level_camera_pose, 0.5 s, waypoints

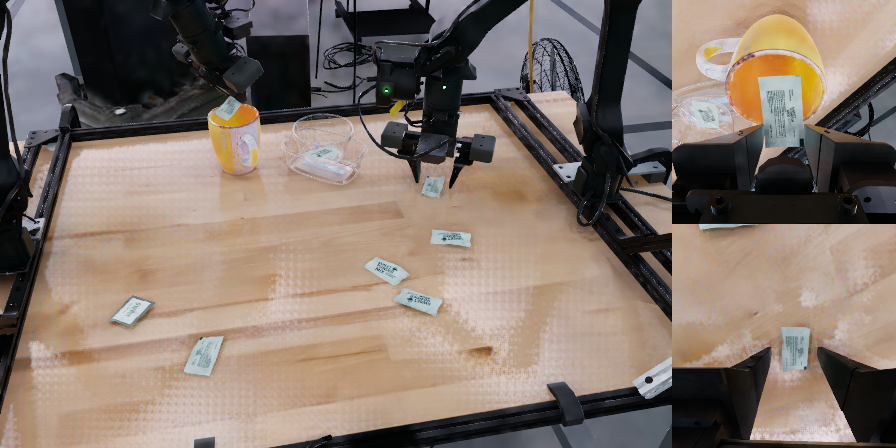R 166 595 890, 1 100 0, -95 0 30, 51. L -172 478 972, 29 92 28, -69 0 73, 31. Camera 616, 0 61 79, 100 0 0
R542649473501600500405500530051 L457620493529592528431500573031

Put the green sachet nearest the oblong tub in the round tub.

R542651473501600500405501530049 L457628493529592528431499573018
